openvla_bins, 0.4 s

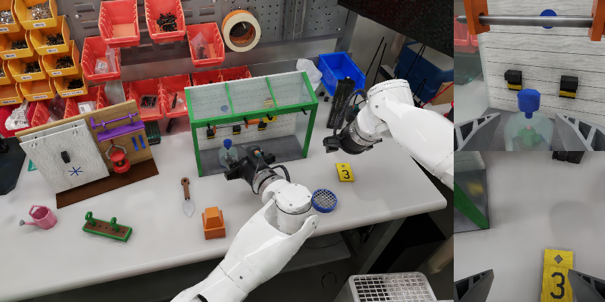R 327 2 898, -1 27 96, 100 -6 3, 60. L 26 3 915, -41 -46 79, 90 -33 27, 44. Camera 774, -3 -69 -73

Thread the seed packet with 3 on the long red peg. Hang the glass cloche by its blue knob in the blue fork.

143 147 134 102 137 135 184 128 127 128 129 127 128 133
